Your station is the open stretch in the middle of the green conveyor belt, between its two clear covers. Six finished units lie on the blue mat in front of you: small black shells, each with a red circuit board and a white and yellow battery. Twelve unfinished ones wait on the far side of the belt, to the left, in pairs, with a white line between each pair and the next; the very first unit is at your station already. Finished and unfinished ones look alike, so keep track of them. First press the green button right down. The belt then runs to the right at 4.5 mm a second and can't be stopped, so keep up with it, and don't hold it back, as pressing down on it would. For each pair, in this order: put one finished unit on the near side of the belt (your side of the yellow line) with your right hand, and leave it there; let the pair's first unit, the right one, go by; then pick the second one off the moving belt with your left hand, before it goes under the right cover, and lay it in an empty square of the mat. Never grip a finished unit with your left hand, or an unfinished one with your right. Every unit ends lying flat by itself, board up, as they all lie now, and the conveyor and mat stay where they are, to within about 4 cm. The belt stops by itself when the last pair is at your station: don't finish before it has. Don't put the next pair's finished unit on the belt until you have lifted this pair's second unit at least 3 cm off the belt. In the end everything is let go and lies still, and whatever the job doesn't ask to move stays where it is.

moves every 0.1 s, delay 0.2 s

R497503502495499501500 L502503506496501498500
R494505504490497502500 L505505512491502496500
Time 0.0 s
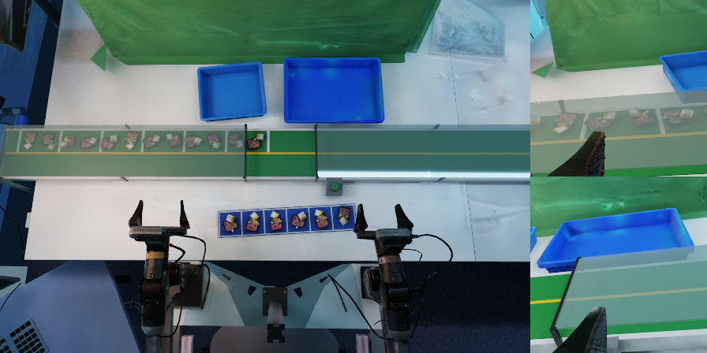C576 R578767296498522598599513499100 L429756296503511599600506496100

R490508506484496503493 L508507520486503494493
R487508508481495503493 L510505525484504492493
R485510509478495503492 L512504529483503491492
R484511509477495503495 L513506530481502491495
R484511509476496502493 L513507532480501492492
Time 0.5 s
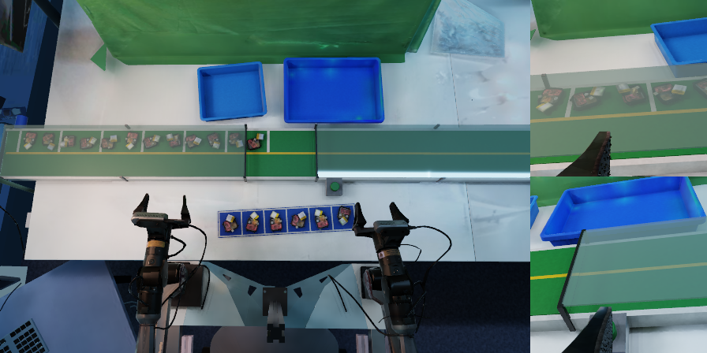C576 R574772297492545589599515501090 L432761305508535594600500492091

R484512509476496501495 L513508532480501493494
R484512510475497500493 L513511531478500494492
R485513510476497498495 L513512530477500495495
R485512509476497497493 L513513530477499496493
R486513509476497496495 L513514530476499497495
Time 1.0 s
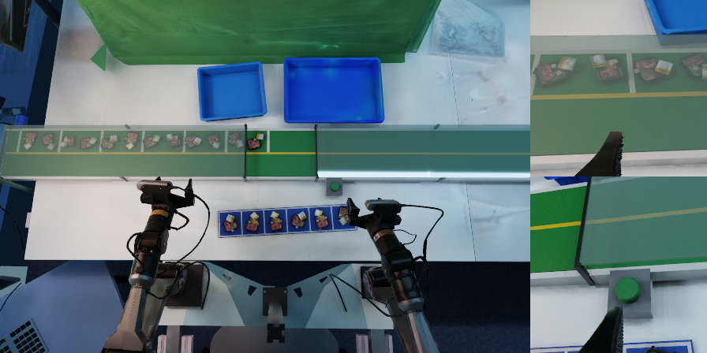C576 R567777299487572568598519500080 L437765318512560579599489493079

R486513509476497495492 L513514529476498498492
R485513509476497495494 L513514529476498499494
R485513508475498494493 L513515528476498500492
R485513507475498494495 L513514528476498500495
R485513507476498493493 L513514527476497501492
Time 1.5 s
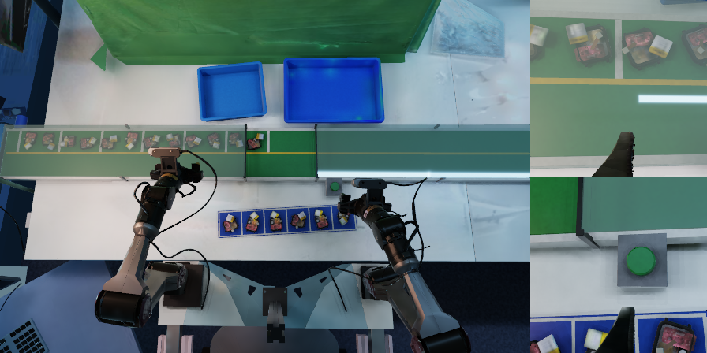C576 R563780301489589543599513499069 L441771330512581558599487499068

R486513506478498493495 L511513525478497501494
R490510504483499495500 L509511517483498501500
R492508503486500495495 L507509513486498501495
R493507502487500495495 L507508511487499501495
R492506502488499496500 L507507511488499501500
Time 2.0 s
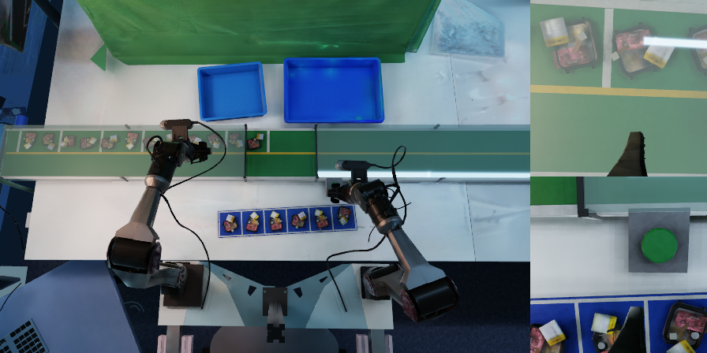C576 R559784303496599516600504498060 L445775340509593535599489505058

R494506501490499496500 L506506509490499501500
R496505500493499497500 L505504504493499501500
R496504500494499497500 L504504503493499501500
R496504500493500497500 L504504504493499501500
R496504501493500497500 L504504506493499501500
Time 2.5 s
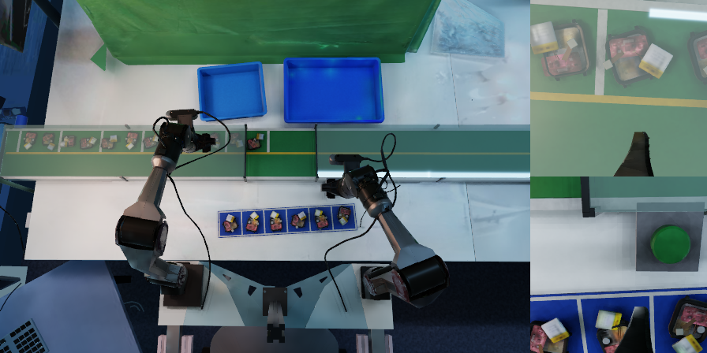C576 R556785304500600505600500499058 L447777344507597523599491507056

R496504501493500497500 L504504506493499501500
R496504501494499498500 L504504504494499501500
R497503500496499498500 L503503501496499500500
R498502499497499499500 L502502499
R499501498 L502501499
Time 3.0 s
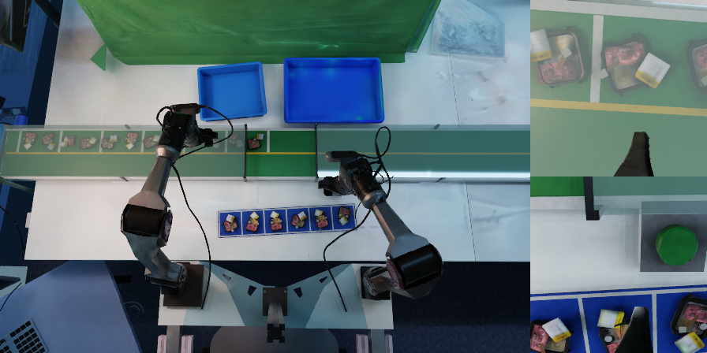C576 R556786304502600499600498499058 L448779347506598517599492508056

R499501498 L502501499
L501501499
L501501499
hold
hold
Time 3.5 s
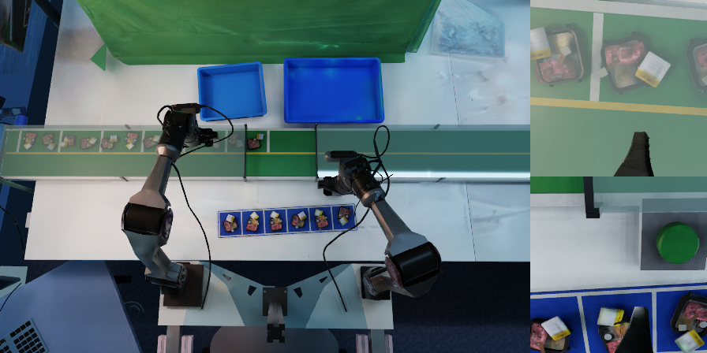C576 R556786304503600497600497499058 L448779347506598516599493509056

hold
hold
R500507506500500500460
R499513510500500500460
R499518515500501500460
R499520518502500500476
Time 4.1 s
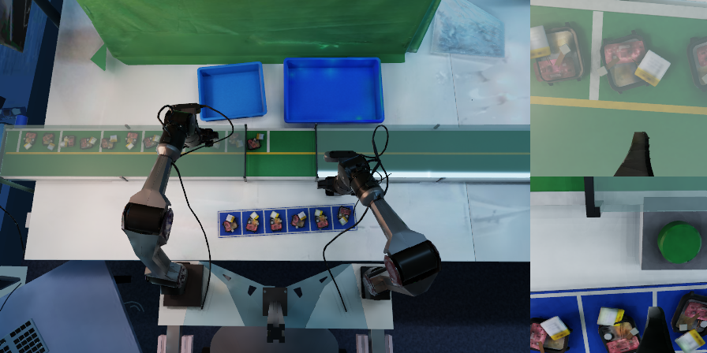C576 R555789304504600494600496499016 L448779347506599516599493509056

R500520516502500501492
R501519513
R501513509
R502512505
R502512502
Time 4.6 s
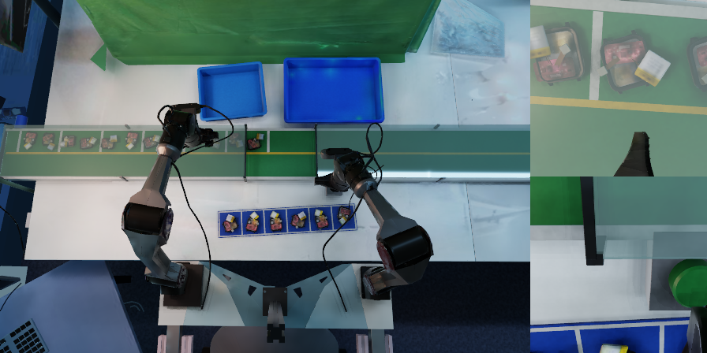C576 R555795309504600495600496500000 L448779347506599516599493509056

R503513500
R503511500
R503511500
R503511501
R503512500
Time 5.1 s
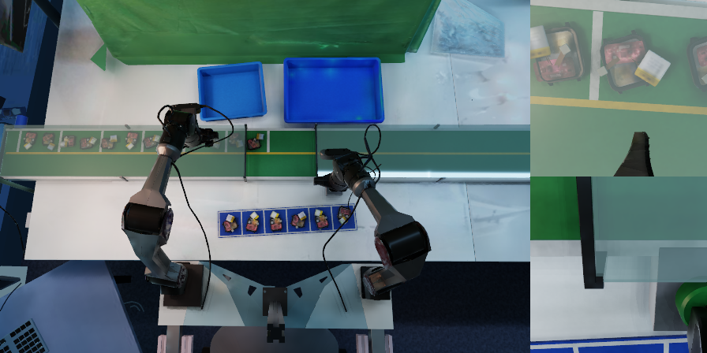C576 R554799309504600495600496500000 L448779347506599516599493509056

R503511500
R503510500
R503509500
R503506500
R503504500
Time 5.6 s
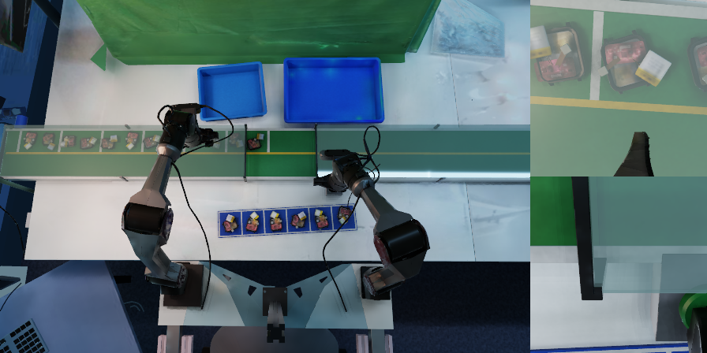C576 R554800309504600496600496500000 L448779347506599516599493509056

R503504500
R502504500
R502504500
R502504500
R502504500
R502504500
R502504500
R502504500
R502504500
R502504500
R501490499501501500514
R499477498501501500506
R487474490500501499512
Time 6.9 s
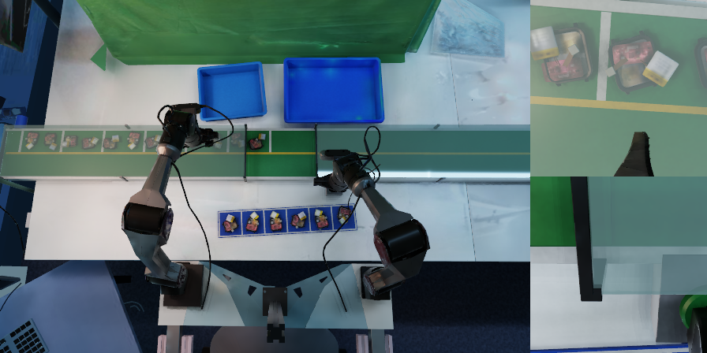C576 R554800309503600496600497500003 L448779347506599516599493509056

R475473484501500500508
R466475480501500500507
R476482486
R474486487502498500510
R469490487502496500510
